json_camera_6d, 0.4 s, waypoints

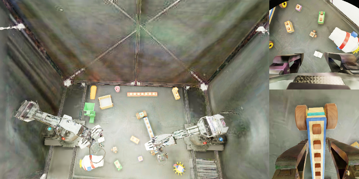R 144 390 1121, 4 45 89, -95 28 -10, 31. L -223 309 976, 27 51 82, -73 66 -17, 51. Camera 1244, 2 -44 -90
{"right": {"position": [0.144, 0.390, 1.121], "rotation": [0.299, 0.846, -0.441, -0.954, 0.282, -0.105], "gripper": 0.031}, "left": {"position": [-0.223, 0.309, 0.976], "rotation": [0.630, 0.546, -0.552, -0.728, 0.664, -0.173], "gripper": 0.051}}

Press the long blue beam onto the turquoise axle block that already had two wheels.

{"right": {"position": [0.145, 0.393, 1.122], "rotation": [0.299, 0.846, -0.441, -0.954, 0.282, -0.105], "gripper": 0.000}, "left": {"position": [-0.223, 0.309, 0.976], "rotation": [0.629, 0.547, -0.552, -0.728, 0.664, -0.172], "gripper": 0.052}}
